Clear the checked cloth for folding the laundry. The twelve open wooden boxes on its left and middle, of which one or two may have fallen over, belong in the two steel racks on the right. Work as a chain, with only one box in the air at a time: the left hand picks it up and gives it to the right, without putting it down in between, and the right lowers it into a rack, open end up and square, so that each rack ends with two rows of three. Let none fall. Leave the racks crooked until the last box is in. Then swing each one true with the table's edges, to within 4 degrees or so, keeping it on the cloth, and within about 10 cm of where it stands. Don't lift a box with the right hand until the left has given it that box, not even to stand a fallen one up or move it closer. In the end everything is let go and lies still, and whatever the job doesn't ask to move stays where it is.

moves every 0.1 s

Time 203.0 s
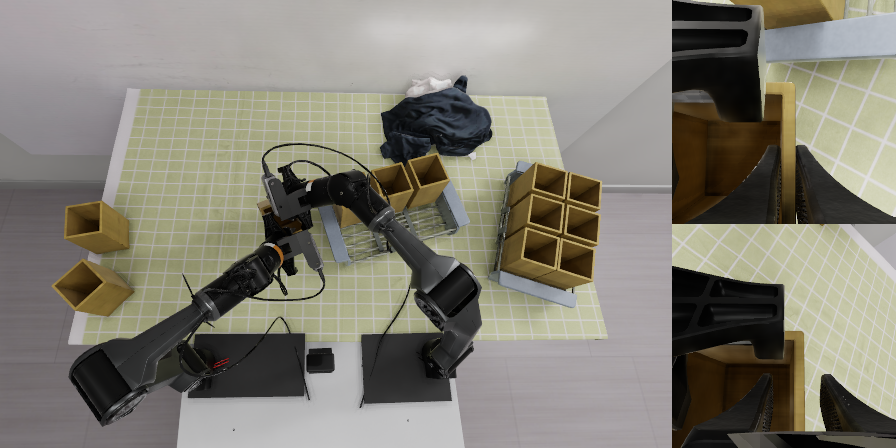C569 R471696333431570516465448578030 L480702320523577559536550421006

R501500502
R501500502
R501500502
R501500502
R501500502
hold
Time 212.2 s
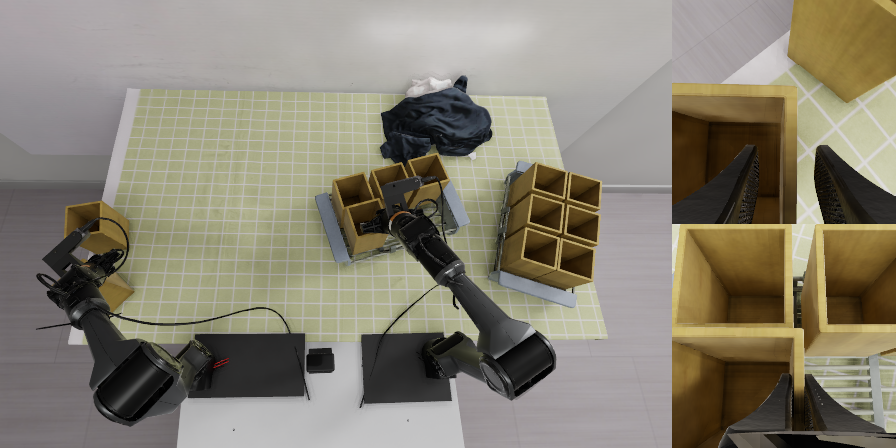C569 R535709332488585552596498527006 L366717295464587533564498576030

R497512499
R497511498
R497510498
R498509498
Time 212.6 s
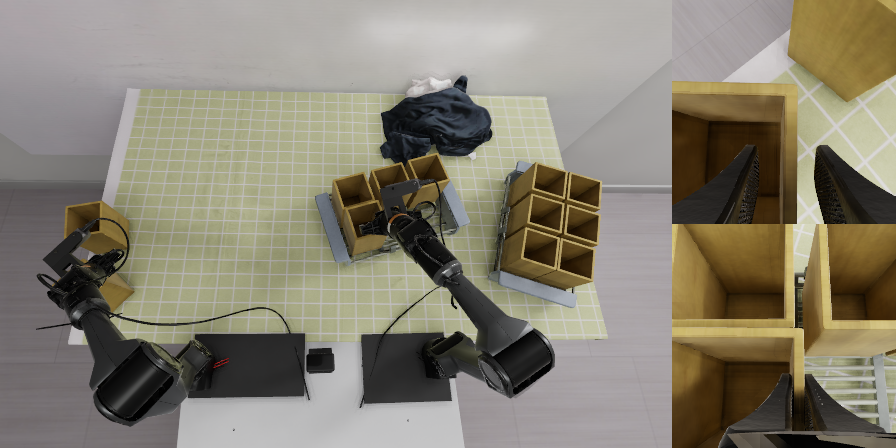C569 R535712332487585552596498527006 L366717295464587533564498577030

R498509498
R498509498
R498507498
R498504498
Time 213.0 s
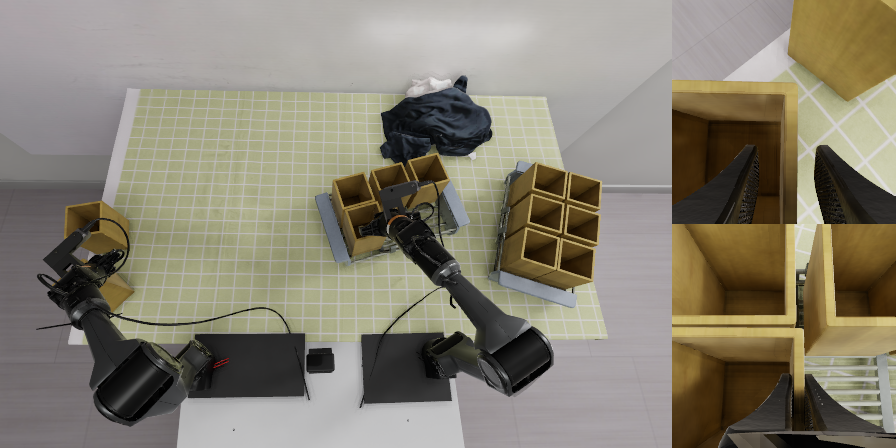C569 R535714332487584552596498527006 L366717295464587533564498577030

R498502497
R498502497
R498502497
R498502497
R499502497
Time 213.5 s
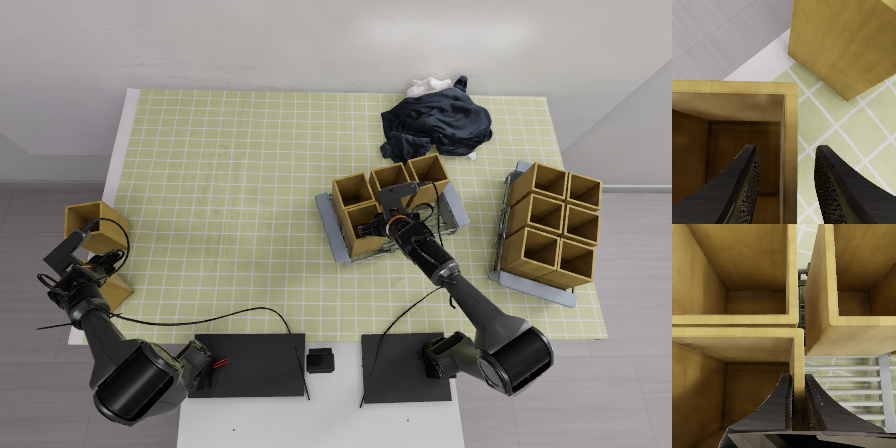C569 R534714332487584552596498527006 L366717295464587533564498576030

R500502498
hold
R500501498
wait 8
R501501499500500500525 L500500500500500500471
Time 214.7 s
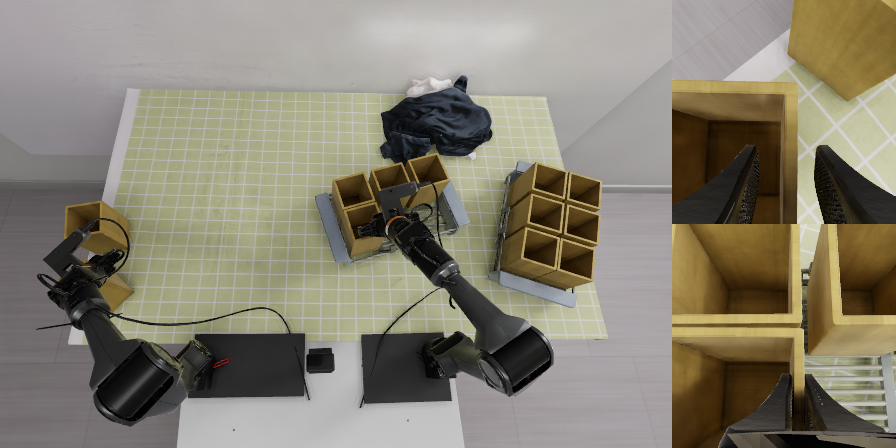C569 R534714331487584552596499527010 L366717295464587533564498576023

R501500500500500500525 L500500500500500500471
R501500500500500500517 L500500500500500500485
L500500500500500500495
L500500500500500500495
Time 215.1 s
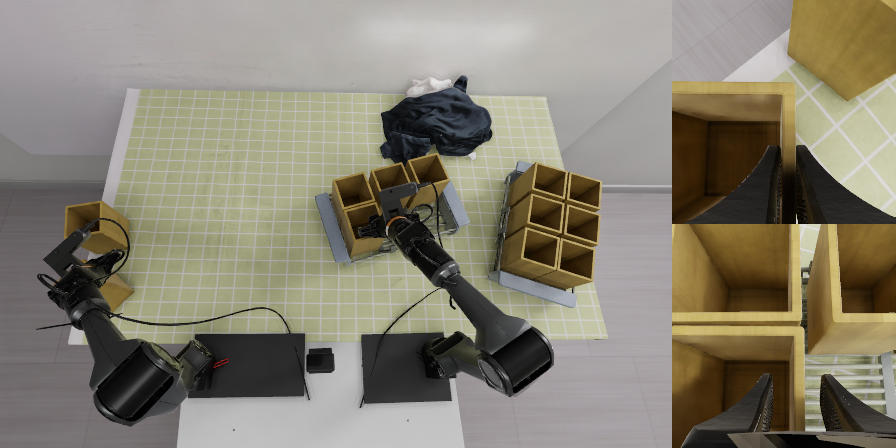C569 R534714331487584552596499527030 L366717295464587533565498576006

L500500500500500500495
hold
R501494496 L500490500
R502488492 L499481499
R504478485 L507470501500504500495
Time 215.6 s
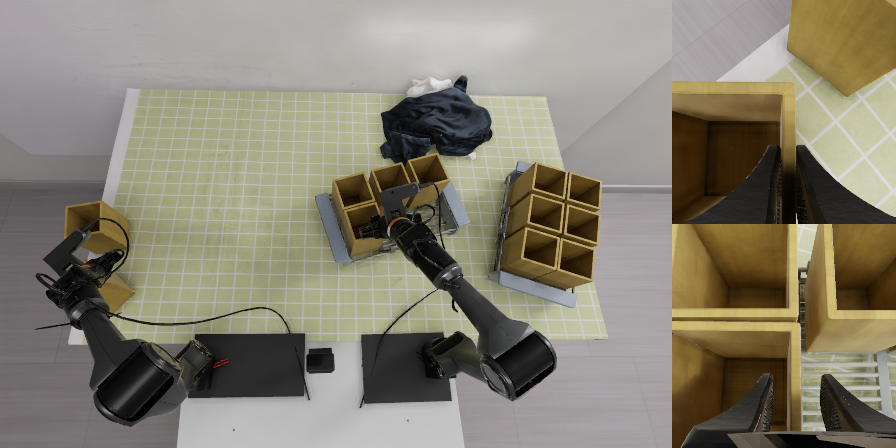C569 R535712330487584552596498527030 L367716295466589531565498576006

R505471481 L513460505500507503495
R498466483501494501500 L524461510501514505495
R492466486502489500500 L533469513501519506495
R490476491502489500500 L527479511500516506495
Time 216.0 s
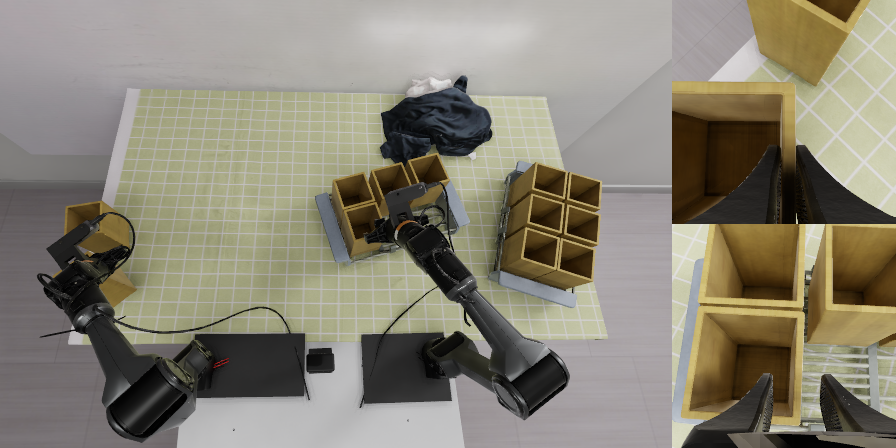C569 R535702325484584552594497533030 L374707297468588536575501566006

R486481495502487500500 L529484511500517506495
R483483498502485499500 L534487511500519506495
R486487500502488500500 L526490508500515505495
R484488501503488500500 L528491508500517505495
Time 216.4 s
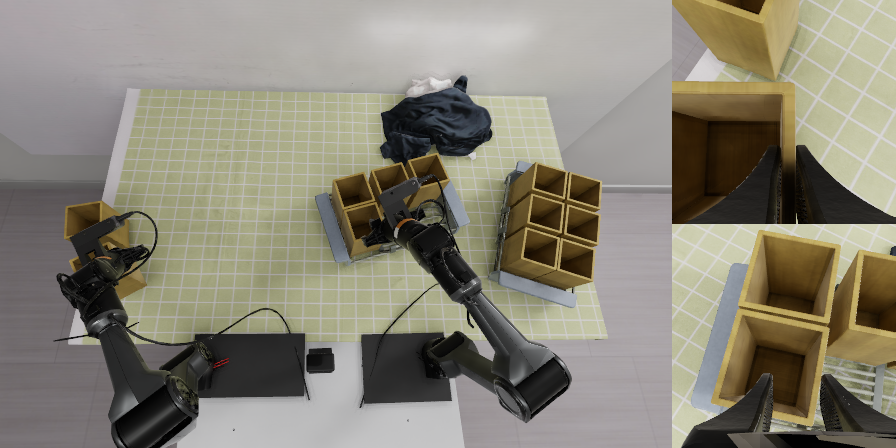C569 R531697324477582552588496547030 L384704300471587541586504551006

R481489502503486499500 L533491509500520505495
R477487503504483499500 L539491510500523506495
R474488504504481499500 L542491510500524506495
R473491504503480499500 L542492510501525506495
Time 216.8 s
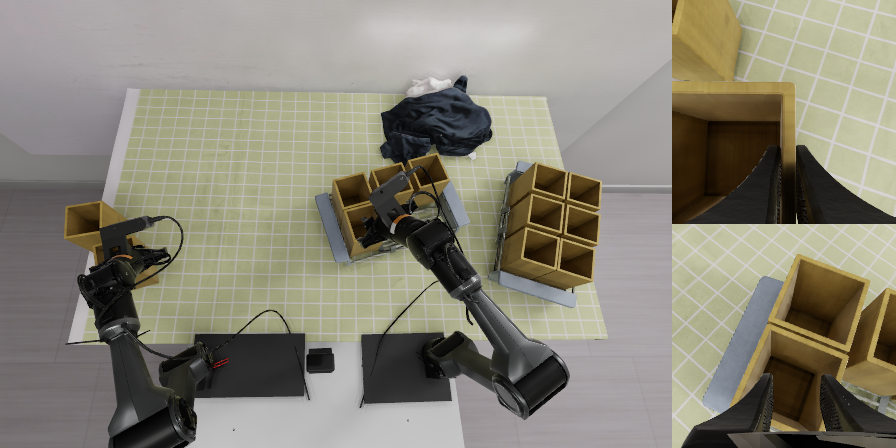C569 R525693324468580550578492562030 L395703304478586546595509528006

R473492505503480499500 L542493510501525506495
R473493505504481499500 L541493509501525506495
R473493505504481499500 L542493509501525505495
R473494505504481499500 L541493508501525506495
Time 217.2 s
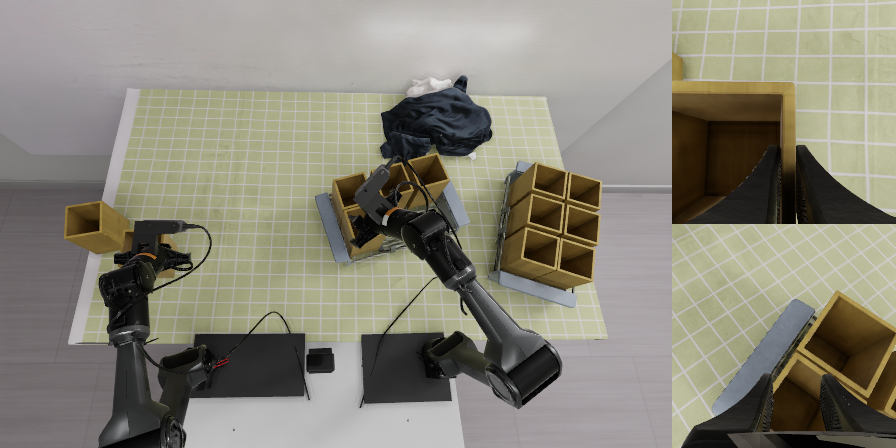C569 R517690325459579546562487578030 L409703307487586550599514500006

R473494505504481499500 L542493507501525506495
R473495504504481499500 L542494506501524505495
R473495504504481499500 L541494506501524506495
R473496504504481499500 L541493506502524506495
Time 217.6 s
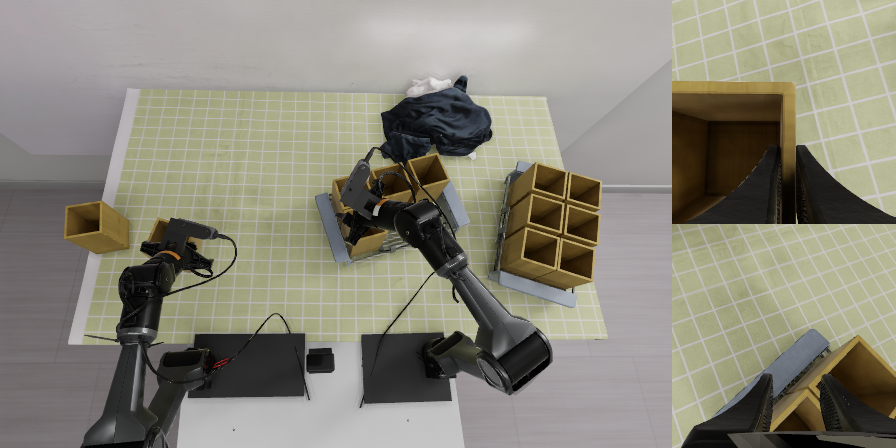C569 R510689327450577540544482588030 L423703309498586551594518473006

R473496503504481499500 L541493506502525506495
R473497503505481499500 L541493506502525506495
R473497503504481500500 L542492507503525506495
R473498503504481500500 L543492508504525505495
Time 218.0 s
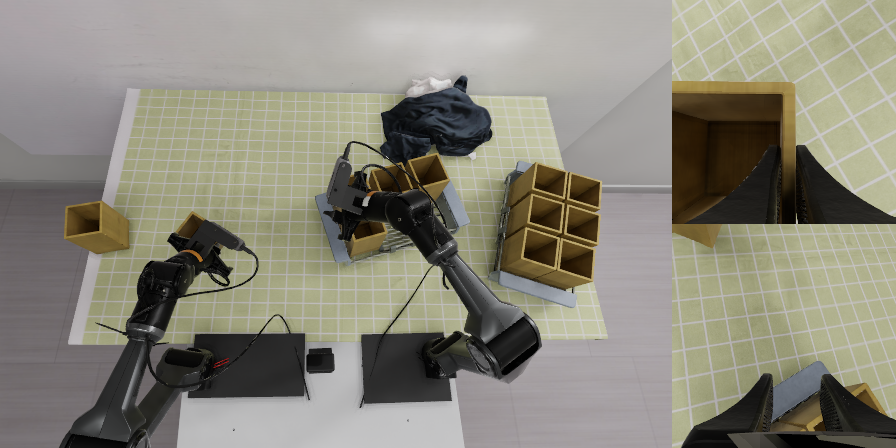C569 R502687328443575534524476594030 L436704310508587549582522447006

R473499502504481500500 L543491508504525505495
R473499502504481500500 L544490509505525505495
R473500502504481500500 L546490509505525505495
R473501502504481500500 L547490508505524504495
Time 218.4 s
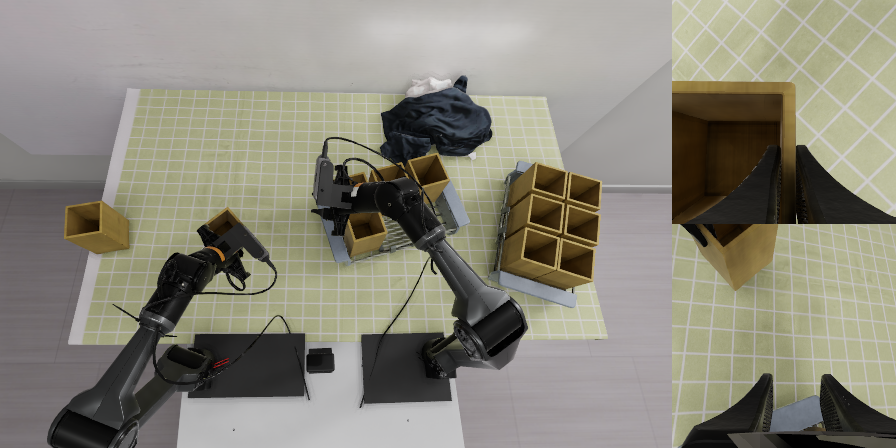C569 R496687329438574526506471595030 L448705311515588546565526429006

R474502502504481501500 L546491507505524504495
R480502501502486501500 L533490507505517502495
R482502500502488501500 L529490506505515502495
R483502500501489501500 L528490506505513502495
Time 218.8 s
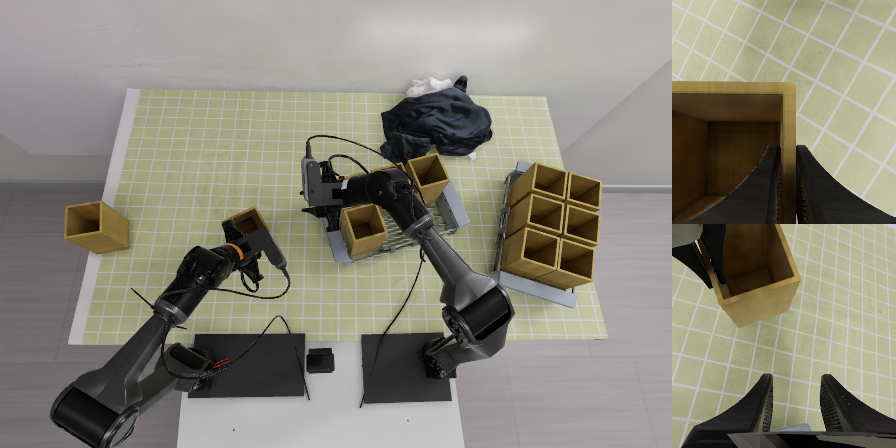C569 R489688330434573518488466593030 L460705312521589542545529416006

R483502500501490501500 L529490506505513501495
R485503500501491501500 L525490506505512501495
R486505500500493501500 L521490506505510500495
R487506500500495501500 L518490506504508500495
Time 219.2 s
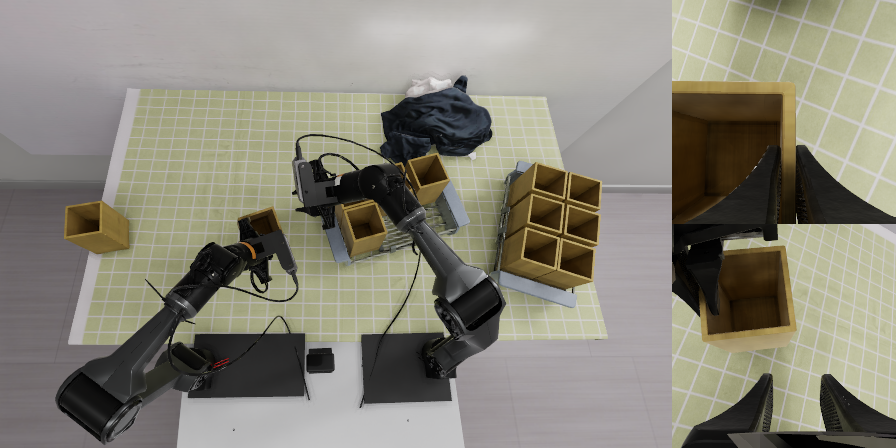C569 R486689331432572514479464591030 L467705313523589539534531411006

R487506500499497501500 L516489506504507499495
R488506500 L515489506504506499495
R488505501499498501500 L515490505504506499495
R488505502 L516490504504505499495
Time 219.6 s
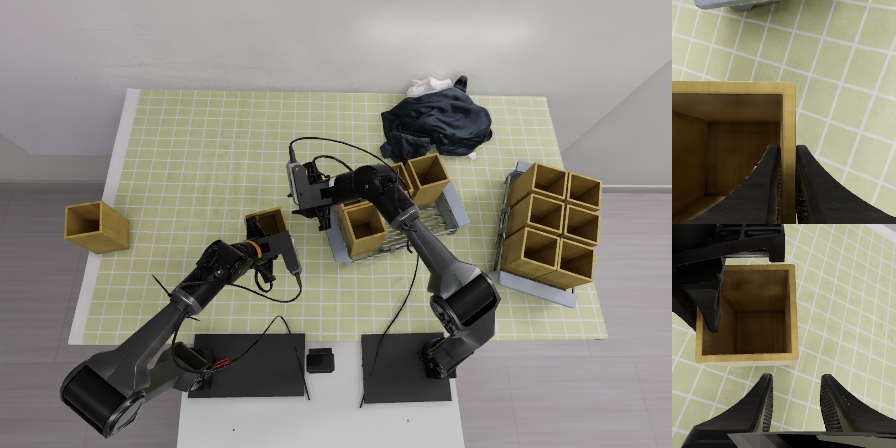C569 R483691330433573511476464590030 L470706313524589538528531409006

R489504503 L515490504504505499495
R491502503 L511489505504503498495
R493500503 L507489506504502498495
R495499502 L506489506504502498495
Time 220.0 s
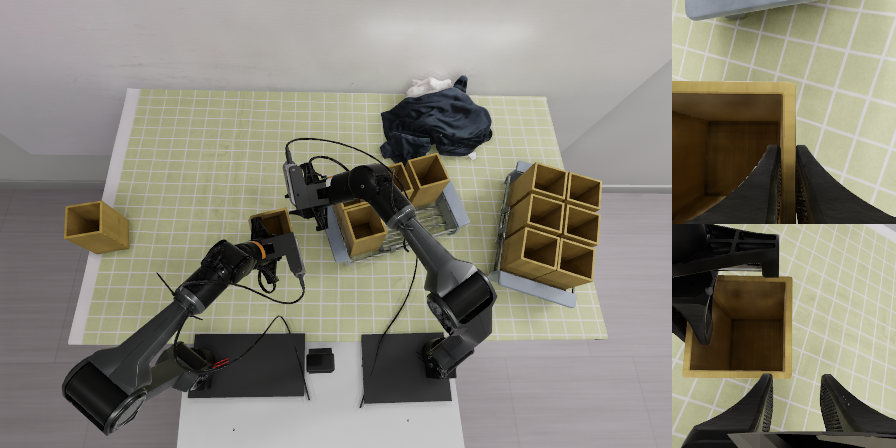C569 R482692331433573511475464590030 L472706313525589538526531409006

R495499502 L506489506504501498495
R495500502 L505489506504501498495
R496500502 L504491505503501498495
R497500501 L503494503
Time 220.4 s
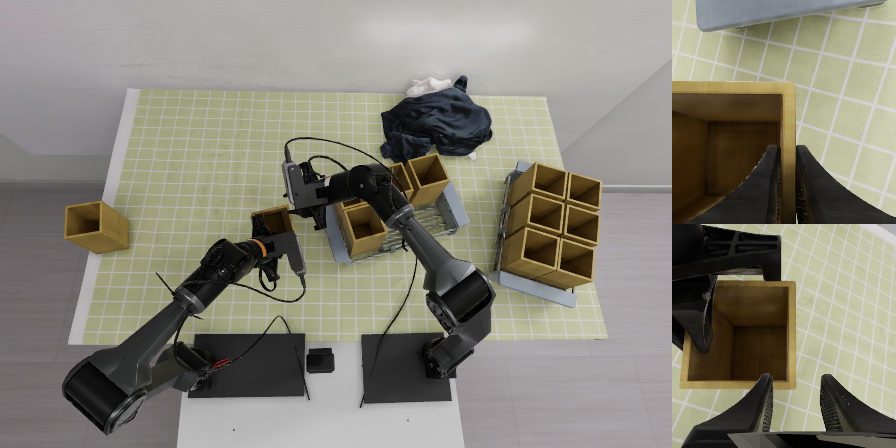C569 R481692331432572511476464590030 L473704314527588540525533409006

L501497502
hold
hold
hold
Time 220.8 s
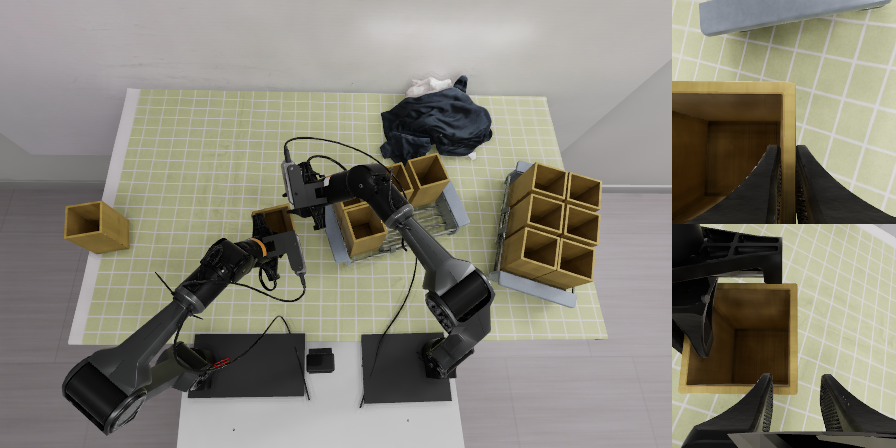C569 R480692331432572511476464590030 L473703314527588540524534409006

R491503498
R481505496500500501500
R484504496
R485508499
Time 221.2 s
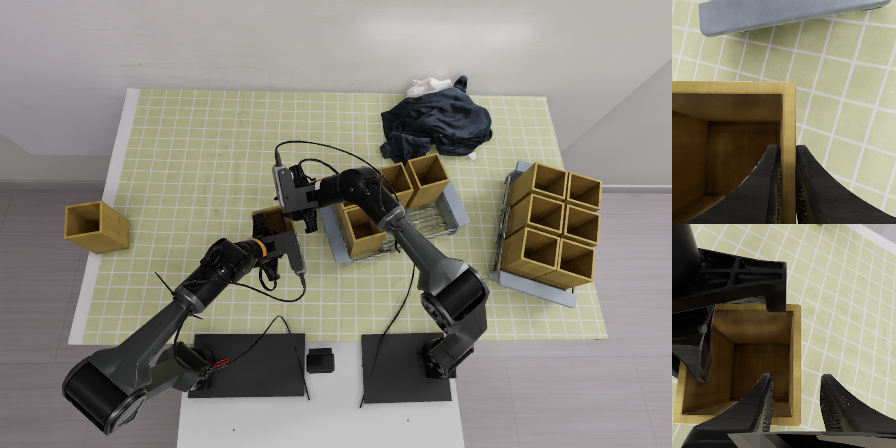C569 R476693329431571510476464590030 L474703314527588540524534409006

R487510501
R487511503
R489510502
R492508502
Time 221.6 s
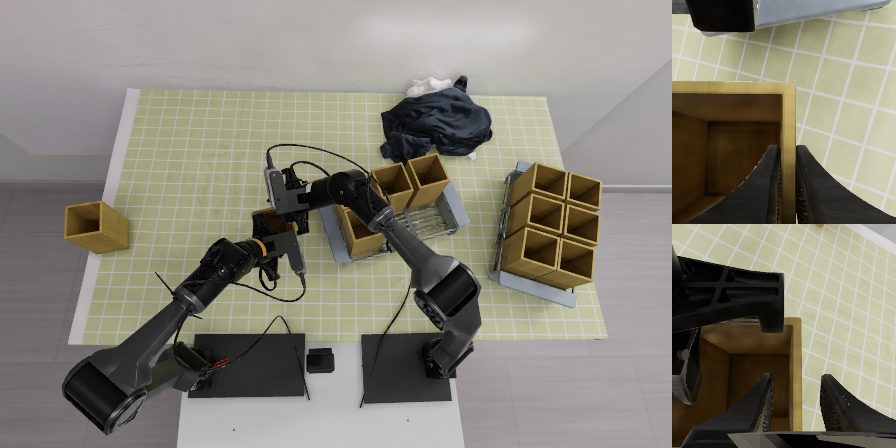C569 R471696330430571510476464590030 L474703314527588540524534409006

R494507502
R494506502
R494506502
R497504502
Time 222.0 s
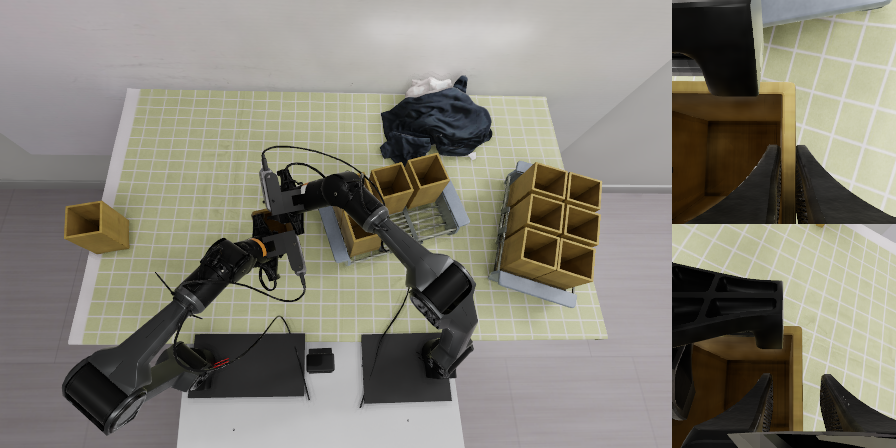C569 R468698330430571510476464590030 L473703314527588540524534409006

R497504502
R497504502
R498503501
R500502501
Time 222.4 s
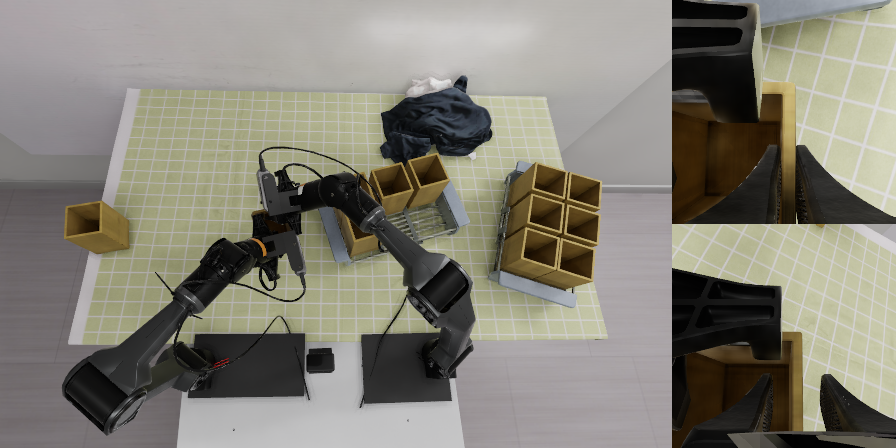C569 R467699330430571510477464590030 L473703314527588540524534409006

R502501501
R502501501
R502501501
R502501501
R502501501
hold
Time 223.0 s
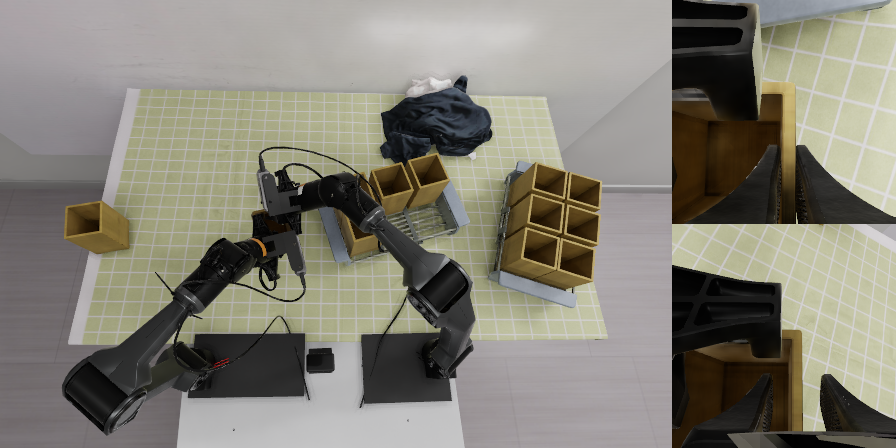C569 R467699330431572511476464590030 L473703314527588540524534409006

hold
hold
R500500500500501500470
R500500500500501500470
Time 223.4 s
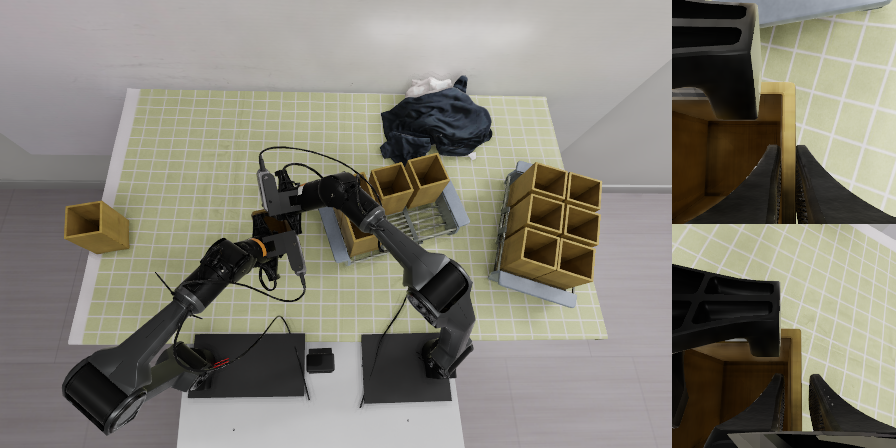C569 R467700330431572511477464590011 L473703314527587540524534409006

R500500500500500500485
R501500500500500500495
R501500500500500500495
R500500499500500500495
L500500499500500500525
L500500499500500500525
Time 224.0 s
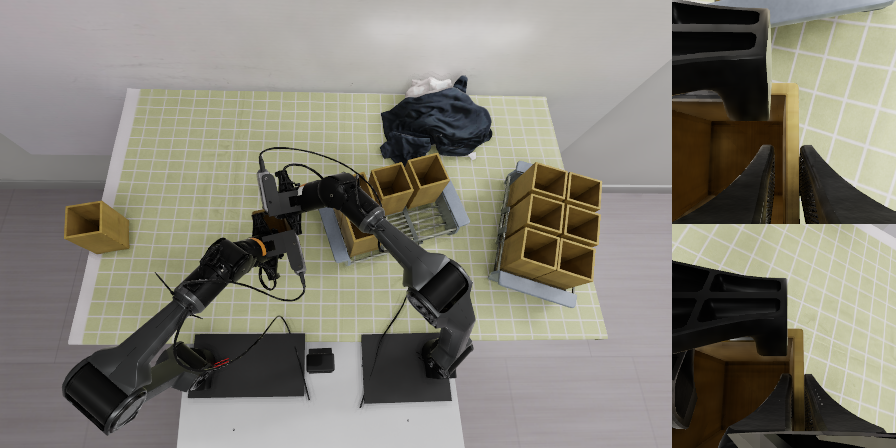C569 R468700330432572511477464590006 L474703315528587541524535409020

L500500499500500500517
R499495501 L499503497
R498495501 L498503497
R498495501 L498503497
R499495501 L499503498
R502503505 L496496494
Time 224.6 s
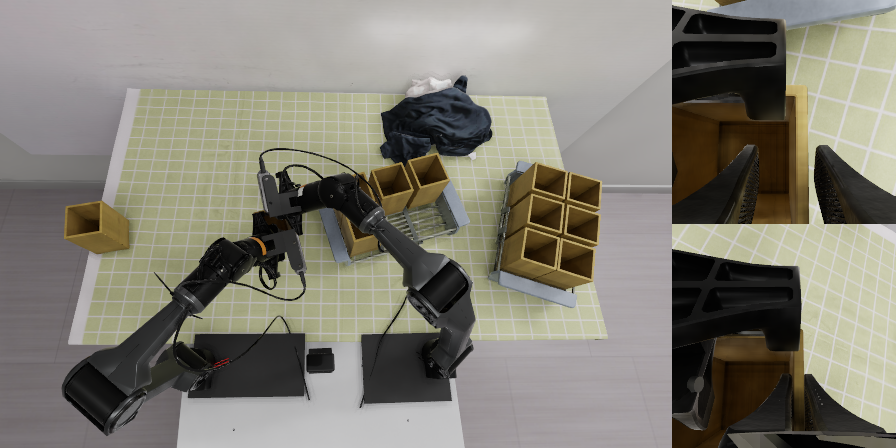C569 R468701330432573511476464590006 L474702315528587542525535410029

R505512509 L494488490
R515510518501505501495 L486480486498498501500
R526507527501510501495 L481475484499497500500
R525503526501510501495 L482479488499497500500
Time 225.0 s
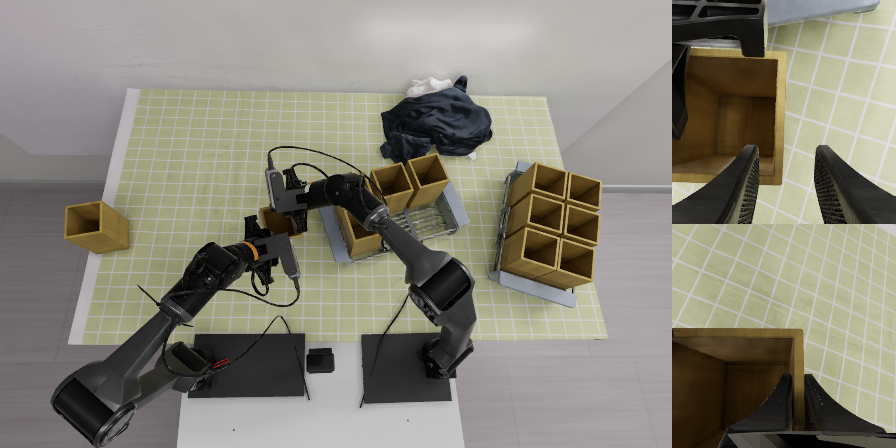C569 R472704335432572514481464591006 L470696310528587541525535410029

R527488521501511503495 L475485492499493499500
R529475515500512504495 L468489495498490498500
R531467513499514505495 L462490495498487497500
R523475509499511504495 L473496495498491498500
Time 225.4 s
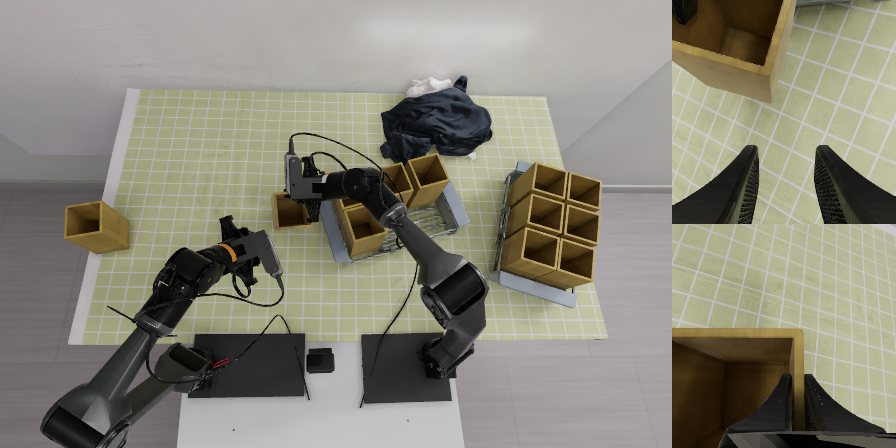C569 R480697341432569523494463593006 L460690309525586545537535414029

R523475504499511503495 L475501497497491498500
R524472500498511502495 L473503500497490498500
R527466499497513503495 L468502502496488497500
R522473499498510502495 L476502501497491498500
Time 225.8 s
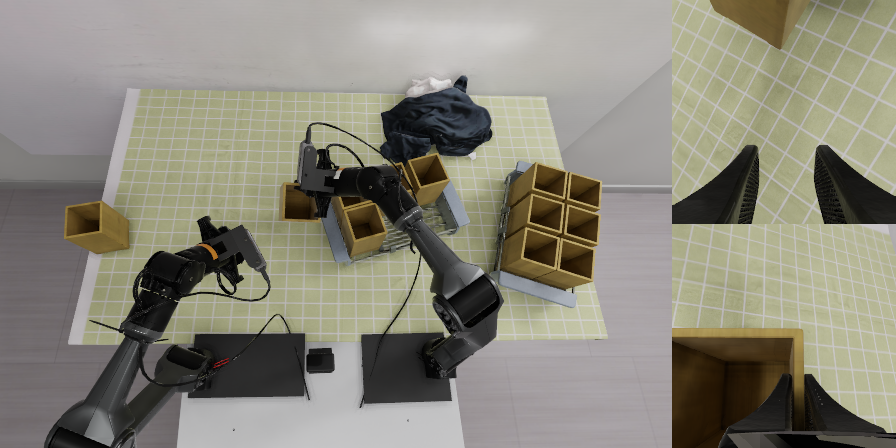C569 R486688341433568530507465593006 L451690310522585547548532419029

R523471498498510503495 L477503501497491498500
R525469497498511503495 L475503502497490498500
R529465496497513503495 L471503503496488497500
R523471497498510503495 L479504501497491498500
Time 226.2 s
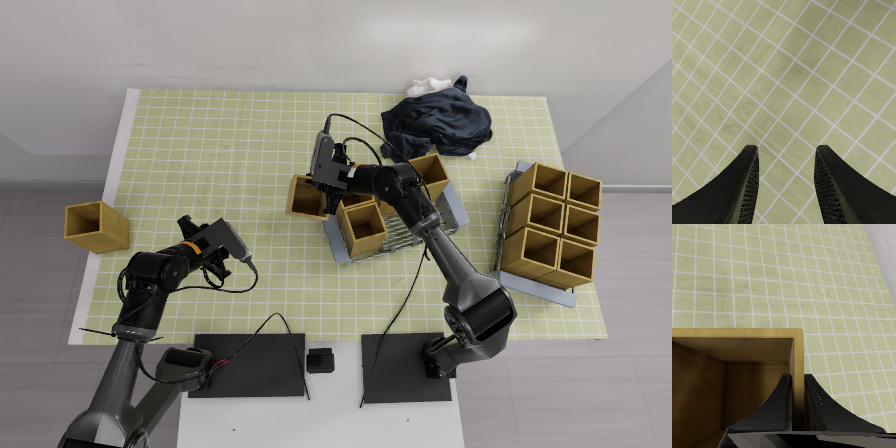C569 R493679340435567536519468593006 L442689311518586548559530425029

R527473496498511503495 L479504502497491497500
R532475496498513503495 L476504503497490497500
R537473495497515503495 L471504504497488497500
R529480496497511501495 L479504503497491497500
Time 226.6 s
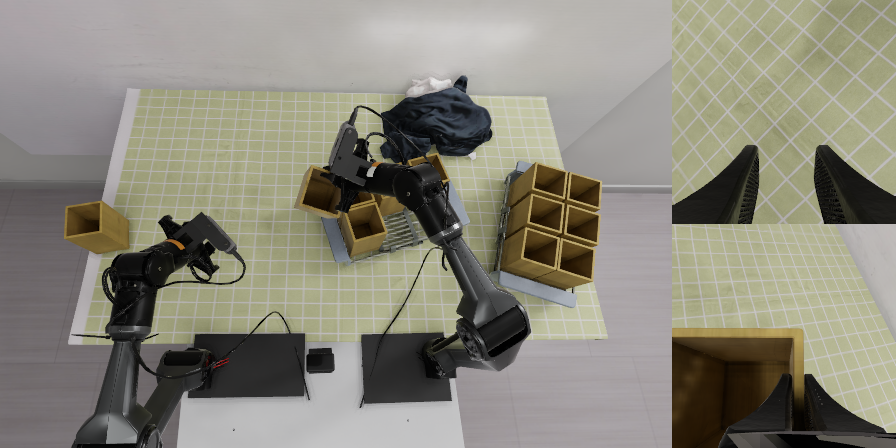C569 R502670339438565543532470590006 L434689312514585550569528433029

R532487496497512501495 L479505503497491497500
R537489496497514501495 L475506505496489496500
R544487496496516502495 L470507506496487496500
R533491497497512501495 L480505505497491497500
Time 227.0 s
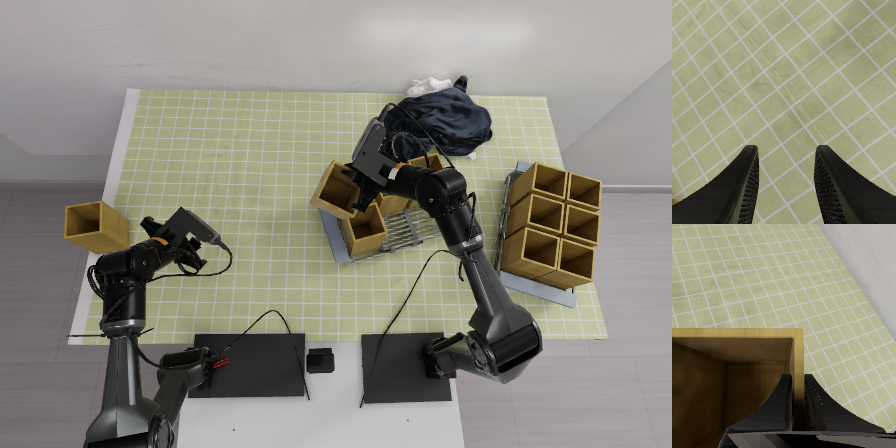C569 R512665338443566550545474586006 L425690313510586550578524442029

R533496496497512500495 L479504505497492497500
R538499495496514500495 L474503506497490496500
R545499495495516500495 L468503508498487496500
R548500495495517500495 L466504508498487495500
